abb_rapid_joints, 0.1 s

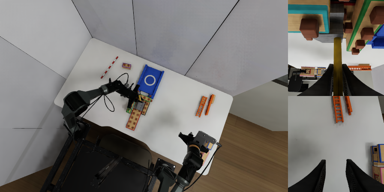R joints -13 56 -44 2 48 -5, 251 -353 235, 53 -7 -85, -12 -99 0, 28. L joints -25 115 -66 -65 42 -69, 333 11 102, 4 -71 -70, 100 6 0, 11. Camera 153 -96 1151, 20 10 -97, 42 -91 0
T_ROB_R: MoveAbsJ [-13.1,56.3,-43.8,1.7,48.1,-4.8], vmax, fine, tool0;
T_ROB_R: g_MoveTo 27.7;
T_ROB_L: MoveAbsJ [-25.0,114.6,-66.4,-65.3,42.2,-68.8], vmax, fine, tool0;
T_ROB_L: g_MoveTo 10.5;

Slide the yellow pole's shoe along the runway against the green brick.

T_ROB_R: g_MoveTo 28.2;
T_ROB_L: MoveAbsJ [-24.4,115.8,-68.6,-64.3,43.1,-69.1], vmax, fine, tool0;
T_ROB_L: g_MoveTo 0.0;
